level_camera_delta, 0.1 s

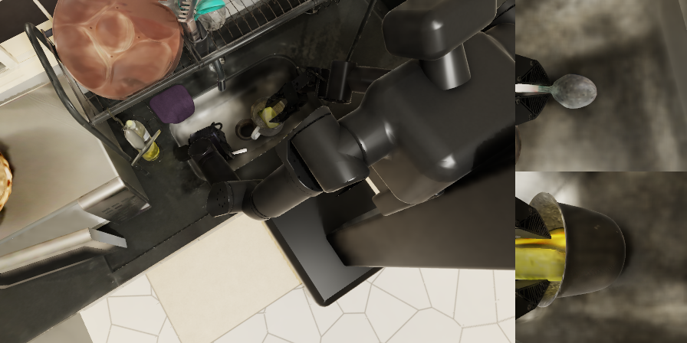R 47 1225 527, -60 77 -22, 34 0 -94, 46. L -105 1318 406, 27 96 8, -29 0 96, 10. Camera 1216, 0 97 25, 100 0 0

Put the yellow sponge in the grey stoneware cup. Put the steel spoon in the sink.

R500500500500500500522 L500500500500501500540
